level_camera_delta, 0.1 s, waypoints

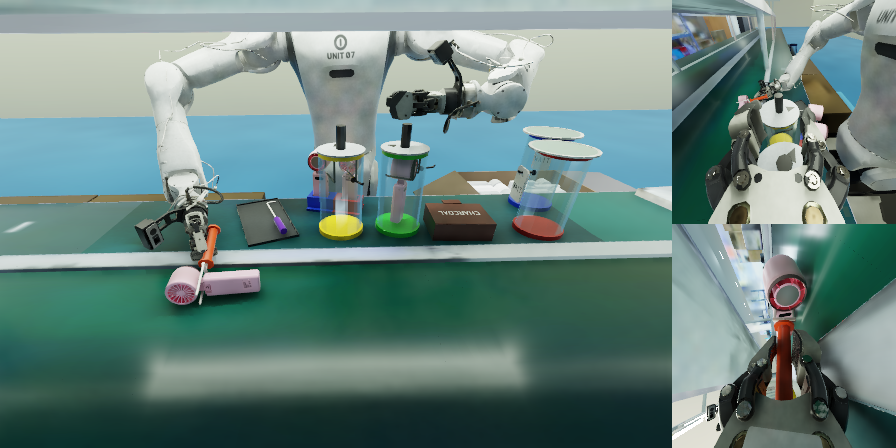R -304 401 572, 45 22 -87, -10 98 20, 20. L 129 110 753, -100 3 2, 2 -1 100, 49. Camera 441, 0 50 87, 100 1 0

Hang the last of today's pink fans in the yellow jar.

R500500500500500500480 L457491490497513505501
